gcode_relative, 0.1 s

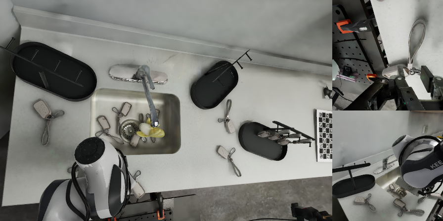R 314 62 210, -35 -37 -86, 93 -23 -28, 30. Camera 441 204 1018, 15 -36 -92, -4 -93 36

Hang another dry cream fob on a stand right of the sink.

G91 G1 X-1.9 Y-1.5 Z-6.4 A0.0 B0.0 C0.0 S30.9
